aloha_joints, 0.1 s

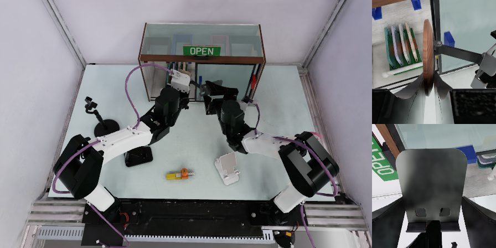R joints 36 93 44 43 26 100, 412 -53 226, 98 18 -9, -11 10 -99, 68. L joints -42 92 59 23 -24 0, 408 35 236, 94 -29 -14, -31 -95 -7, 10. Camera -169 6 955, 51 2 -86, 2 -100 -2
[-0.733, 1.598, 1.033, 0.399, -0.419, 0.003, 0.11, 0.628, 1.625, 0.767, 0.755, 0.447, 1.742, 0.79]

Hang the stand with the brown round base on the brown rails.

[-0.734, 1.609, 1.042, 0.402, -0.420, 0.003, 0.00, 0.627, 1.624, 0.766, 0.749, 0.438, 1.735, 0.31]
